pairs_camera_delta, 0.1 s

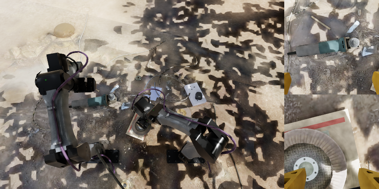R 14 142 914, -22 25 94, 59 -73 33, 56. L -283 -42 732, 1 0 100, 100 -3 -1, 93. Camera 926, -2 -47 -88

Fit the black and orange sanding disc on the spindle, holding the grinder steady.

R: position x=+4 y=-10 z=-15 rotation rx=-4.2 ry=+7.2 rz=+10.8 grip=-1 | L: position x=-15 y=+8 z=+25 rotation rx=-4.2 ry=-1.5 rz=-13.0
